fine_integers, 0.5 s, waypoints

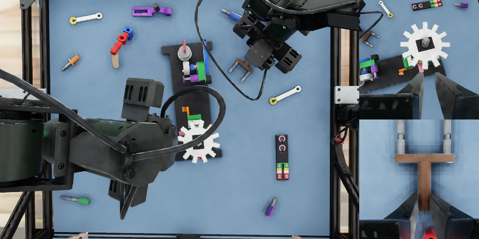R 182 -199 15, -15 13 -98, 64 77 0, 13. L -42 45 286, -9 -50 -86, -99 17 1, 13. Camera 4 2 697, -2 3 -100, 0 -100 -3
18238,-19927,1468,-10099,-27730,-1012,1263,-4199,4499,28569,17320,-20552,4711,1300

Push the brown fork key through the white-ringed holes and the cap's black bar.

17869,-19726,6355,-10273,-27736,-1023,0,-4199,4507,28571,17317,-20548,4719,1182
